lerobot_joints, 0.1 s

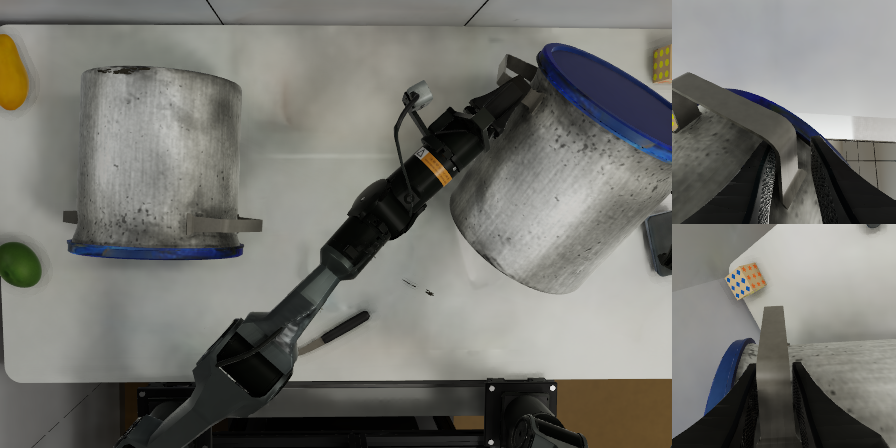R joints -19 91 -84 0 57 98, 382 -449 277, 47 -21 -86, -75 43 -51, 22. L joints -43 142 -122 17 -16 -115, 510 -207 283, 67 -75 1, 8 9 99, 24. Camera 407 33 1097, -8 -2 -100, -1 -100 2
{"right_j1.pos": -19.5, "right_j2.pos": 90.6, "right_j3.pos": -84.4, "right_j4.pos": -0.4, "right_j5.pos": 57.3, "right_j6.pos": 97.8, "right_grip.pos": 22, "left_j1.pos": -43.4, "left_j2.pos": 142.4, "left_j3.pos": -122.2, "left_j4.pos": 16.8, "left_j5.pos": -15.7, "left_j6.pos": -115.2, "left_grip.pos": 24}

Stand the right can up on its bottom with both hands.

{"right_j1.pos": -19.1, "right_j2.pos": 89.8, "right_j3.pos": -82.6, "right_j4.pos": -0.8, "right_j5.pos": 54.8, "right_j6.pos": 98.1, "right_grip.pos": 0, "left_j1.pos": -43.3, "left_j2.pos": 142.6, "left_j3.pos": -122.1, "left_j4.pos": 16.8, "left_j5.pos": -16.3, "left_j6.pos": -115.5, "left_grip.pos": 23}
